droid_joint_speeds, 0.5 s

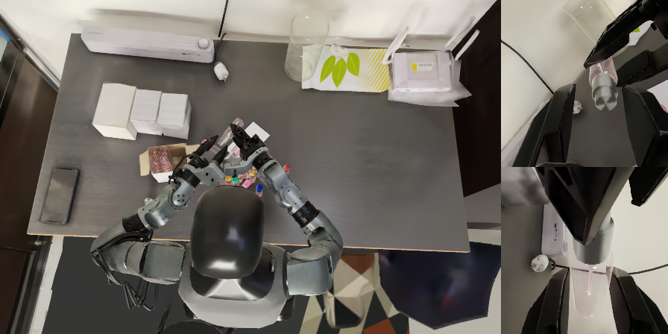R joints -39 -22 35 -9 -55 6 16, 348 41 162, 72 69 -9, 14 -2 99, 24. L joints -17 59 -25 -45 -10 25 7, 299 70 177, 84 -52 -11, -45 -59 -66, 33. Camera -27 -22 1052, 30 1 -95, 8 -100 1

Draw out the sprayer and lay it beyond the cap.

[0.00, 0.00, 0.00, 0.00, 0.00, 0.00, 0.00, 1.00, -0.10, -0.07, -0.06, 0.06, 0.00, 0.05, -0.01, 0.60]
